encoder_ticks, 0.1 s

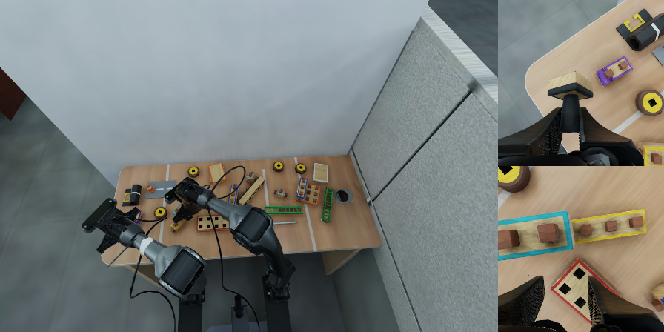R joints 51 108 -82 -2 62 10, 249 154 93, 12 10 -99, 69 -72 1, 42. L joints 53 71 -53 0 55 -2, 156 382 157, 22 30 -93, 84 -54 2, 17. Camera -173 -37 1026, 56 -3 -83, -4 -100 0
2625,3274,1111,2024,2754,2157,42,2648,2852,1445,2051,2678,2024,17

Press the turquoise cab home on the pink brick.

2673,3285,1063,2020,2742,2101,43,2652,2842,1440,2061,2678,2032,0
